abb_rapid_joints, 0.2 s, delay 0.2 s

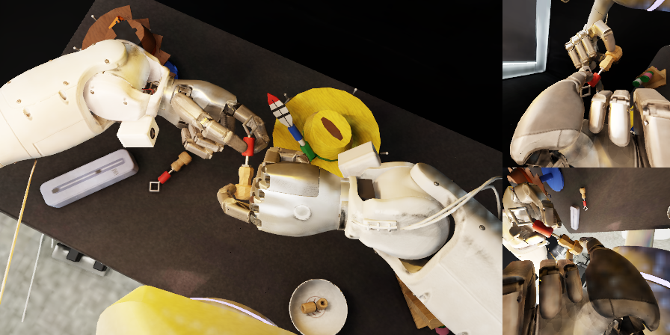R joints 122 -31 -31 104 -116 -41 27, 336 92 345, 12 61 -78, 30 -78 -56, 25, tips -42 -77 194, -40 -113 198, -22 -78 100, -2 -81 93, 16 -87 81. L joints 74 -66 9 96 12 41 -24, 390 112 364, -44 -84 31, 41 -50 -77, 12, tips -40 84 187, -39 110 193, -20 79 100, 0 81 94, 18 85 83. Camera 246 37 955, 20 10 -98, 45 -90 0
T_ROB_R: MoveAbsJ [121.9,-31.3,-30.9,103.6,-115.6,-41.1,27.2], vmax, fine, tool0;
T_ROB_R: g_MoveTo 25.2;
T_ROB_R: Set_thumb [-42.5,-77.1,194.3];
T_ROB_R: Set_index [-40.1,-112.7,198.1];
T_ROB_R: Set_middle [-21.8,-78.0,99.6];
T_ROB_R: Set_ring [-1.6,-80.8,92.9];
T_ROB_R: Set_little [16.2,-87.5,81.2];
T_ROB_L: MoveAbsJ [74.2,-65.8,9.3,95.9,11.9,41.1,-23.8], vmax, fine, tool0;
T_ROB_L: g_MoveTo 12.2;
T_ROB_L: Set_thumb [-39.9,84.4,187.0];
T_ROB_L: Set_index [-39.2,110.1,193.1];
T_ROB_L: Set_middle [-19.6,78.7,100.3];
T_ROB_L: Set_ring [0.0,80.6,93.7];
T_ROB_L: Set_little [18.3,85.1,82.7];

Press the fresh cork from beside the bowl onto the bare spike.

T_ROB_R: MoveAbsJ [121.7,-30.6,-30.7,102.5,-115.1,-41.3,27.7], vmax, fine, tool0;
T_ROB_R: g_MoveTo 0.0;
T_ROB_R: Set_middle [-21.8,-78.1,99.5];
T_ROB_R: Set_ring [-1.6,-80.8,93.0];
T_ROB_L: MoveAbsJ [74.3,-65.8,9.3,95.8,12.0,41.0,-23.7], vmax, fine, tool0;
T_ROB_L: g_MoveTo 0.0;
T_ROB_L: Set_thumb [-40.1,83.9,187.2];
T_ROB_L: Set_index [-39.0,109.8,192.9];
